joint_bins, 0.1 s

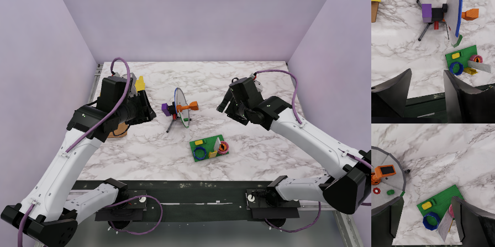R joints 35 76 66 -41 19 55, 301 -124 202, 67 8 -74, -30 -88 -37, 75. L joints -23 60 69 -52 0 -29, 251 181 261, 66 -28 -70, -2 -93 36, 48. Camera -107 49 848, 48 -1 -88, -1 -100 0

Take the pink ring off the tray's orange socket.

124 135 130 119 119 139 217 138 144 139 117 137 116 142
